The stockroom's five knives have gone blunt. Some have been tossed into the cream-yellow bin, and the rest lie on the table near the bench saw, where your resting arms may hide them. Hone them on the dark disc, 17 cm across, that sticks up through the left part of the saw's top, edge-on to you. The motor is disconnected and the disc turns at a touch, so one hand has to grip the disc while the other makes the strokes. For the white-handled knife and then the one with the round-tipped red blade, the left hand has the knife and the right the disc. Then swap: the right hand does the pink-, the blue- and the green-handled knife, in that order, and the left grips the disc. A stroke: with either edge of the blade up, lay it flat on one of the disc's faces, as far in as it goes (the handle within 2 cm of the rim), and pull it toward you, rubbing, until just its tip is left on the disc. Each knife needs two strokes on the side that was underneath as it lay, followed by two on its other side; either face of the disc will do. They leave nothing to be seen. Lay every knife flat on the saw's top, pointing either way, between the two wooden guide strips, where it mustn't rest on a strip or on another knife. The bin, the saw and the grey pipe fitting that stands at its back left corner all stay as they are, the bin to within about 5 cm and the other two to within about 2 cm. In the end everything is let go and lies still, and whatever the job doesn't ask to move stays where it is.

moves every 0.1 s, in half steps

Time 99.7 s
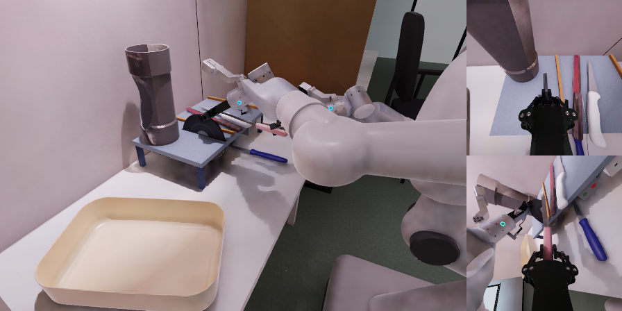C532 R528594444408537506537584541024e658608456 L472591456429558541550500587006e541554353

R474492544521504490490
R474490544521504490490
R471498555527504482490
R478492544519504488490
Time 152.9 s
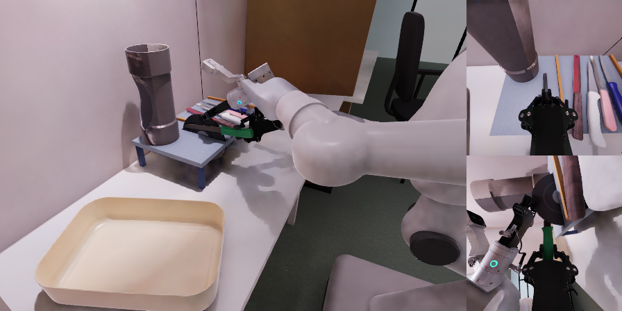C532 R500593436406510467513599494026e639608449 L472591456429558541550500587006e541554353

R503498506500506500490e509498511
R505500506e511500513
R522498496502508500490
R539494485500512500490
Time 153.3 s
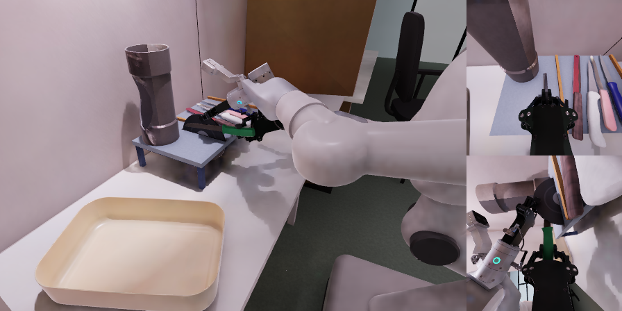C532 R503592436404510472512599494026e642609449 L472591456429558541550500587006e541554353

R558494469500508500490
R565494464500506500490
R546498474
R546498474
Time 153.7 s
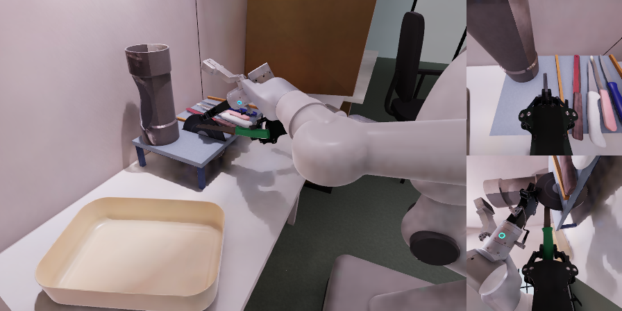C532 R513590431403509476511599493026e652612445 L472591456429558541550500587006e541554353

R558494469500504498490
R550496472
R550498472500504498490
R558494471
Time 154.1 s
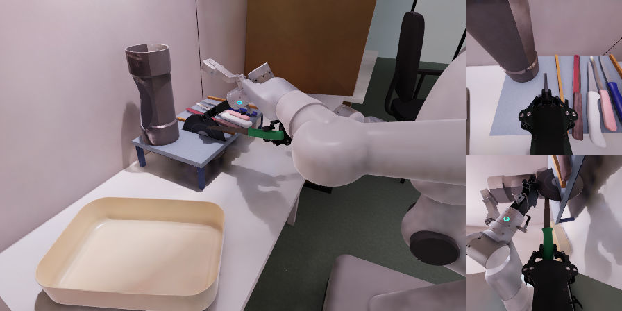C532 R523589425403510479512599493026e661613442 L472591456429558541550500587006e541554353

R546496472
R540498476500504500490
R540498478502506500490
R530498481
